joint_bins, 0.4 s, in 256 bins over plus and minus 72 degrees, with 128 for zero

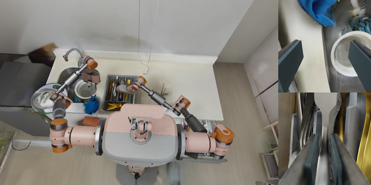R joints 151 -108 -147 -57 36 72 62, 490 164 91, 36 41 -84, 4 -90 -43, 12. L joints -134 -64 136 -90 -52 114 144, 496 404 130, -17 6 -98, 14 99 4, 51. Camera -189 10 1293, 49 1 -87, 5 -100 2

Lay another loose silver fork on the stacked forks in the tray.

127 128 122 131 129 119 130 87 128 128 128 128 128 128 128 165
